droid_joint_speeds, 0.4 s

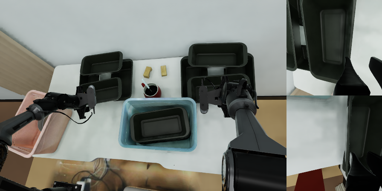R joints -6 109 -63 5 28 -104, 402 -328 179, 28 1 -96, 96 3 28, 23. L joints -7 110 -62 2 29 72, 392 250 173, 27 -3 -96, -95 -16 -26, 37. Camera 145 -218 880, 35 27 -90, 7 -96 -26

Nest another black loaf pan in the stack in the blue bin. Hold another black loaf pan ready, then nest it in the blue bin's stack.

[0.00, 0.00, 0.00, 0.00, 0.00, 0.00, 0.78, 0.00, 0.00, 0.00, 0.00, 0.00, -0.01, 0.62]
